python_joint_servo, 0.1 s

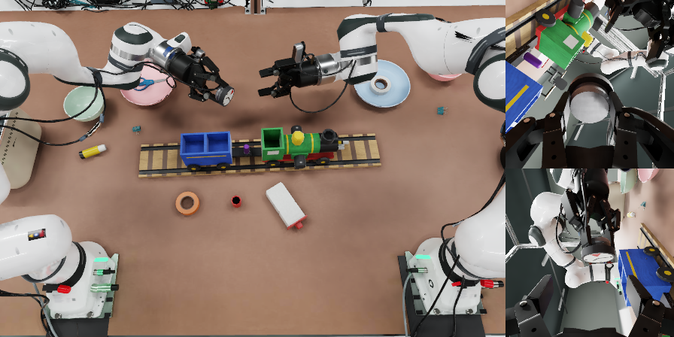R joints -7 53 39 -98 77 113 -50, 500 -2 194, -28 96 5, -7 4 -100, 82. L joints 15 57 -41 -92 -45 99 1, 480 113 184, -58 -81 -8, 46 -41 79, 49. Camera -94 16 1035, 36 1 -93, -1 -100 -1
right.servo_j([-0.114, 0.931, 0.673, -1.709, 1.339, 1.977, -0.867])
right.gripper.move(0.082)
left.servo_j([0.264, 0.990, -0.717, -1.602, -0.794, 1.736, 0.022])
left.gripper.move(0.049)

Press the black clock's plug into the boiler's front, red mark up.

right.servo_j([-0.123, 0.945, 0.680, -1.703, 1.333, 1.967, -0.875])
left.servo_j([0.273, 1.030, -0.733, -1.559, -0.837, 1.704, 0.053])
left.gripper.move(0.009)
